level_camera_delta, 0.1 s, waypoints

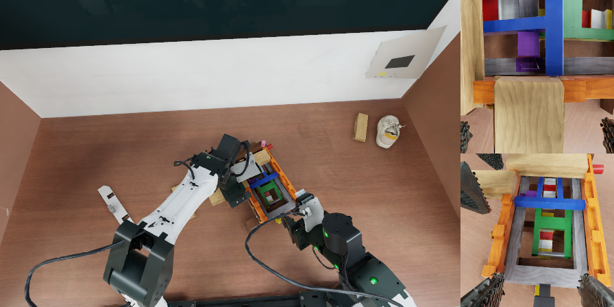R 168 676 186, -41 58 71, 87 0 50, 50. L 18 737 287, 32 93 15, 45 -1 -89, 91. Camera 865, -1 88 48, 100 1 0

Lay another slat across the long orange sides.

R501500501501499500501 L499494501502500499501
